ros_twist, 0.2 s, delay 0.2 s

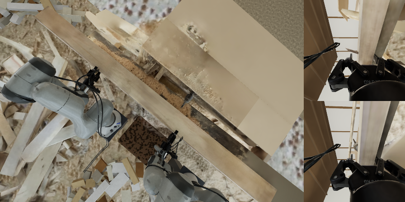R 245 -69 49, 100 6 -3, -3 -1 -100, 76. L 242 729 50, 99 14 -3, -3 -1 -100, 76. Camera 196 127 1094, 11 9 -99, 63 -78 0

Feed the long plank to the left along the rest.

right_twist: {linear: {x: 0.001, y: 0.023, z: -0.001}, angular: {x: 0.01, y: 0.02, z: 0.00}}
right_gripper: {position: 0.075}
left_twist: {linear: {x: -0.003, y: 0.019, z: -0.002}, angular: {x: 0.01, y: 0.02, z: 0.06}}
left_gripper: {position: 0.075}
